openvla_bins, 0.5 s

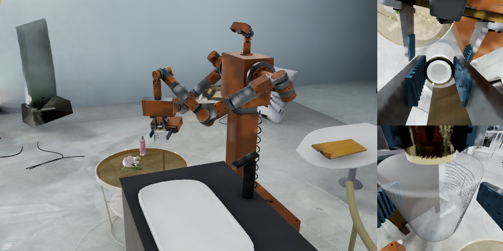R -155 55 1843, -29 59 -76, -95 -10 29, 88. L -152 5 1821, 2 87 50, 99 4 -10, 30. Camera 1027, 0 -94 -34

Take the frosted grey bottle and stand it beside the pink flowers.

130 129 126 129 127 125 72 128 128 128 128 128 128 0
